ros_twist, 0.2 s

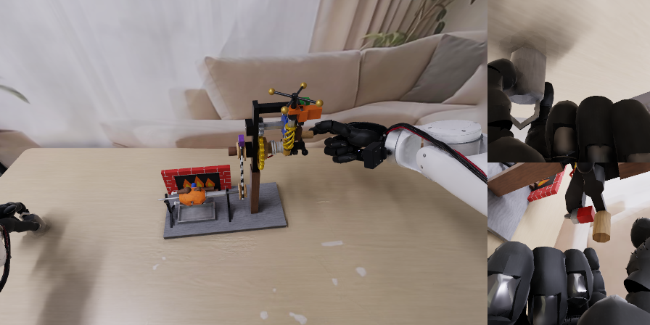R 617 -171 246, 23 95 23, -59 -6 80, 43, tips -22 -123 204, -1 -180 209, -4 -123 119, -5 -129 104, 21 -117 97. L 510 560 38, 47 -30 -83, 48 87 -4, 31, tips -18 135 204, 3 170 194, -4 127 108, 4 136 94, 15 128 80. Camera 161 -10 622, 70 1 -72, 0 -100 -1

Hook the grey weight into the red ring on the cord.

right_twist: {linear: {x: -0.175, y: -0.095, z: -0.032}, angular: {x: -0.12, y: 0.07, z: -0.11}}
right_gripper: {position: 0.047}
right_thumb: {thumb_x: 0.000, thumb_y: 0.000, thumb_z: 0.000}
right_index: {index_x: 0.000, index_y: 0.000, index_z: 0.000}
right_middle: {middle_x: 0.000, middle_y: 0.000, middle_z: 0.000}
right_ring: {ring_x: 0.000, ring_y: 0.000, ring_z: 0.000}
right_little: {little_x: 0.000, little_y: 0.000, little_z: 0.000}
left_twist: {linear: {x: 0.031, y: -0.178, z: 0.085}, angular: {x: -0.38, y: -0.44, z: 0.10}}
left_gripper: {position: 0.000}
left_thumb: {thumb_x: 0.000, thumb_y: 0.000, thumb_z: 0.000}
left_index: {index_x: 0.000, index_y: 0.000, index_z: 0.000}
left_middle: {middle_x: 0.000, middle_y: 0.000, middle_z: 0.000}
left_ring: {ring_x: 0.000, ring_y: 0.000, ring_z: 0.000}
left_little: {little_x: 0.000, little_y: 0.000, little_z: 0.000}
